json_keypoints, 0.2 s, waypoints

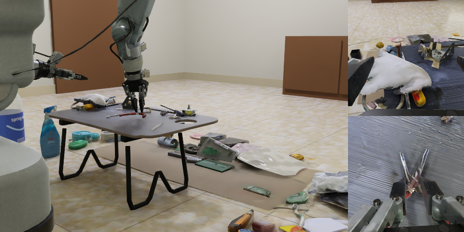R 465 -79 30, 24 9 -97, 37 -93 0, 20. L 428 219 133, 96 -13 -24, -13 -99 0, 101. Camera -505 -1156 295, 72 67 -19, 68 -73 0
{"right": {"points": [436.3, -89.5, 146.1, 457.5, -59.8, 30.0, 472.1, -97.2, 30.1]}, "left": {"points": [312.2, 234.1, 161.9, 419.6, 158.7, 132.5, 435.5, 279.1, 132.6]}}

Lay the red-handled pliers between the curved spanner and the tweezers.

{"right": {"points": [435.6, -85.3, 138.9, 460.8, -64.8, 22.9, 468.0, -83.5, 22.9]}}
